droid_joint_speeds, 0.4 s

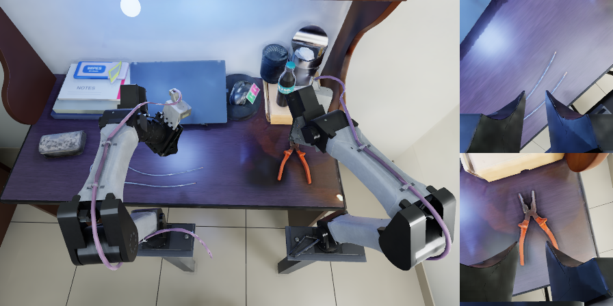R joints 27 70 56 -45 27 35, 275 -176 159, 62 -20 -76, -27 -96 2, 36. L joints 5 67 53 -54 28 44, 238 212 140, 37 -45 -81, -71 -70 6, 27. Camera -162 29 858, 47 1 -88, 3 -100 0

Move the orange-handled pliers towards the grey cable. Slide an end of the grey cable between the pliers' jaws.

[0.24, 0.18, -0.26, 0.31, 0.26, 0.38, 0.60, 0.00, 0.13, -0.31, 0.27, 0.22, 0.45, 0.70]
